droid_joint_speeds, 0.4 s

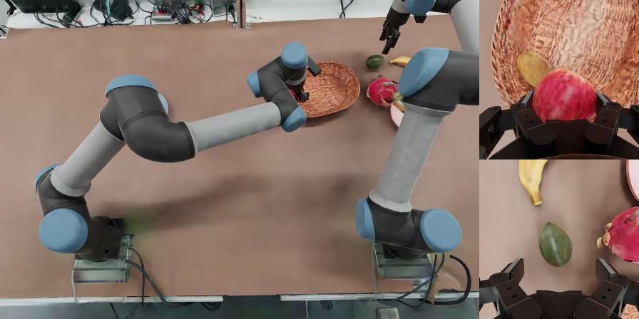R joints -192 -43 57 -92 -91 86, 749 -554 120, -21 3 -98, -97 15 21, 85. L joints -243 -35 53 -122 -84 -9, 541 -181 105, 21 -15 -97, -80 -60 -7, 69. Camera -101 4 1053, 36 3 -93, 0 -100 -3

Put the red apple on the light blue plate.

[0.00, 0.00, 0.00, 0.00, 0.00, 0.00, 0.00, 0.00, -0.02, -0.04, 0.06, 0.00, 0.00, 0.66]
